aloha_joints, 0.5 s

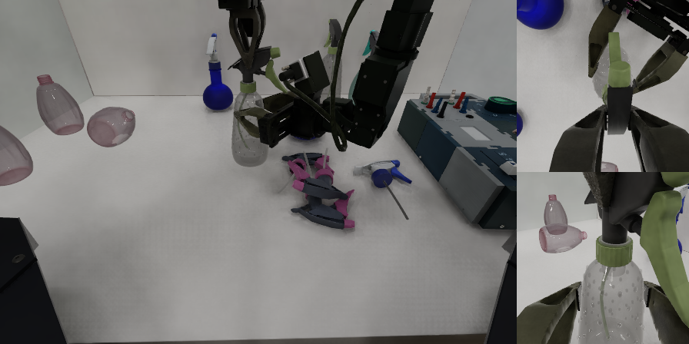R joints 37 37 48 -14 -80 -2, 338 10 112, 64 76 -11, 77 -64 2, 55. L joints -37 19 -1 -2 69 60, 341 16 199, 0 0 -100, -98 17 -1, 16. Camera -116 -8 310, 80 1 -60, 1 -100 -1
[-0.646, 0.329, -0.014, -0.033, 1.212, 1.054, 0.23, 0.653, 0.650, 0.832, -0.249, -1.396, -0.036, 0.81]

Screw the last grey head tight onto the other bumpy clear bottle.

[-0.654, 0.326, -0.031, -0.030, 1.241, 1.058, 0.00, 0.658, 0.626, 0.839, -0.246, -1.379, -0.032, 1.00]
